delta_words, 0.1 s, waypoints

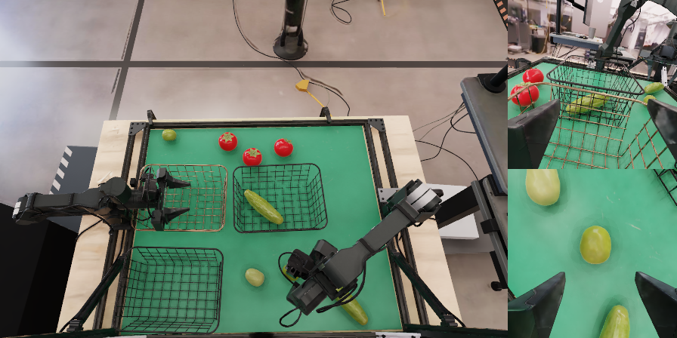R 136 930 104, -22 97 13, 54 1 84, 63. L -209 869 318, 100 7 6, 7 -17 -98, 80. Camera 1033, -1 90 43, 100 1 0

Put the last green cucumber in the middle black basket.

R right 77 down 6 near 35 tipnear 9 cw 9 tipright 11 open 10 L right 0 tipaway 0
